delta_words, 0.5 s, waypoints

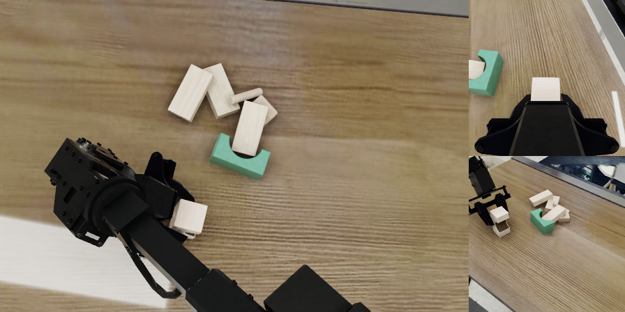R 75 688 102, 65 75 -15, -21 -1 -98, 33. Camera 725, 19 95 23, 98 -19 0

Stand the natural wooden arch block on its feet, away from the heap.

R left 1 up 16 tipaway 0 close 17
